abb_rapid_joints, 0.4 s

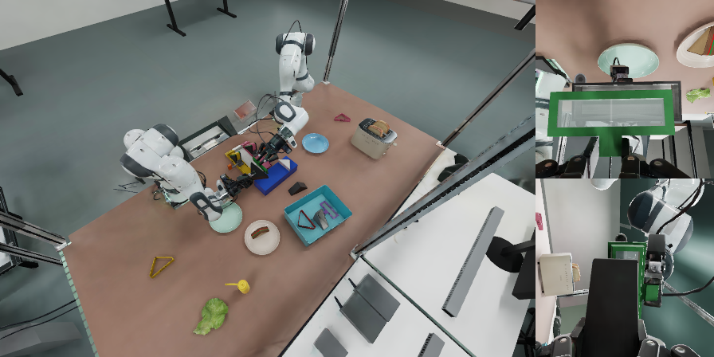R joints -12 23 25 -157 113 82 92, 338 -168 234, 23 93 30, 0 -31 95, 45. L joints -78 12 23 -118 -102 143 -63, 327 -117 303, -6 -88 -47, 100 -5 -4, 22. Camera 871 -572 1204, -40 38 -83, 68 73 0
T_ROB_R: MoveAbsJ [-12.3,23.0,25.1,-157.1,113.3,81.9,91.5], vmax, fine, tool0;
T_ROB_R: g_MoveTo 44.7;
T_ROB_L: MoveAbsJ [-78.3,11.6,23.1,-117.6,-102.0,143.2,-63.0], vmax, fine, tool0;
T_ROB_L: g_MoveTo 21.6;

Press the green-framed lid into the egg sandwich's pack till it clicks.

T_ROB_R: MoveAbsJ [-12.3,22.9,25.0,-157.2,113.2,81.8,91.6], vmax, fine, tool0;
T_ROB_R: g_MoveTo 5.0;
T_ROB_L: MoveAbsJ [-78.4,14.1,23.1,-115.3,-102.3,143.7,-63.1], vmax, fine, tool0;
T_ROB_L: g_MoveTo 0.4;
